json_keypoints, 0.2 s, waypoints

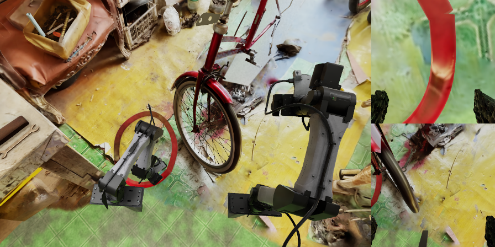R 278 -323 798, 49 1 -87, 3 -100 1, 94. L 185 190 124, 20 -18 -96, -71 -70 -1, 76. Camera -126 -2 1424, 45 2 -89, 6 -100 1
{"right": {"points": [219.8, -323.4, 903.0, 276.9, -265.8, 797.8, 279.9, -379.8, 798.8]}, "left": {"points": [161.8, 211.6, 239.9, 151.1, 156.1, 123.6, 219.3, 223.9, 124.8]}}

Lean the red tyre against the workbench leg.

{"left": {"points": [156.8, 208.5, 227.9, 143.7, 151.9, 112.7, 212.9, 217.1, 112.0]}}
